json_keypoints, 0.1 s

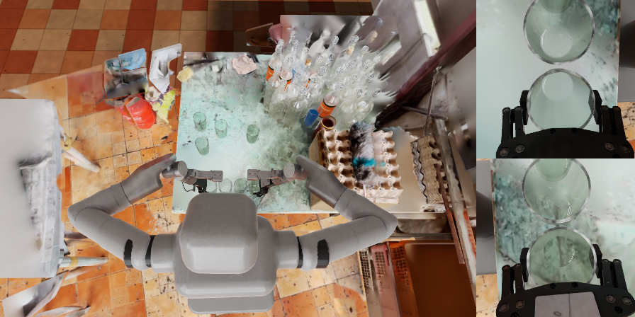R 292 -122 101, 0 54 -84, 100 1 0, 63. L 289 92 103, 0 -44 -90, -100 -1 0, 63. Camera -19 -21 1282, 35 -1 -94, 0 -100 2
{"right": {"points": [292.3, -186.9, 201.5, 250.6, -122.2, 100.5, 333.9, -121.7, 100.7]}, "left": {"points": [288.7, 144.1, 211.2, 247.6, 91.3, 103.2, 331.0, 91.9, 103.4]}}

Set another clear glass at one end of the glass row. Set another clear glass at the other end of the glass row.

{"right": {"points": [291.9, -186.4, 199.2, 246.8, -121.7, 98.2, 336.6, -121.1, 98.4]}, "left": {"points": [288.2, 143.8, 208.1, 243.9, 91.0, 100.1, 333.7, 91.6, 100.3]}}
